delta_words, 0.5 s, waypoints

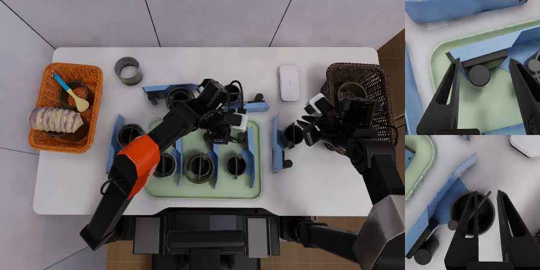R 288 716 189, -33 81 49, 82 -1 57, 16. L 115 749 153, 76 62 -20, -25 0 -97, 44. Camera 847, -1 98 20, 100 1 0

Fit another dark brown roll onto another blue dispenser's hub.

R right 95 up 4 away 51 tipnear 1 cw 7 open 1 L down 1 tipaway 0 open 1
